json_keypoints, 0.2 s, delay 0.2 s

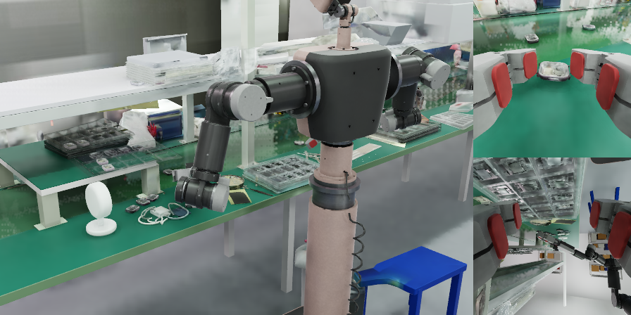R 380 -291 119, 16 79 -59, -98 20 -1, 105. L 587 193 52, 83 -39 -40, -43 -90 0, 43. Base. Camera -1147 1217 860, 76 -55 -34, -59 -81 0
{"right": {"points": [360.4, -385.6, 189.3, 441.4, -303.0, 119.0, 318.6, -278.3, 118.1]}, "left": {"points": [487.2, 240.4, 99.3, 573.2, 164.7, 51.5, 600.2, 221.8, 51.6]}, "base": [0.0, 0.0, 0.000]}

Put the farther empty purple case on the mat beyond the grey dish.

{"right": {"points": [360.3, -385.8, 189.2, 441.1, -303.1, 119.0, 318.7, -278.5, 118.2]}, "left": {"points": [516.4, 188.1, 87.2, 599.3, 110.1, 38.1, 628.2, 165.9, 38.3]}, "base": [0.1, 0.0, -0.003]}
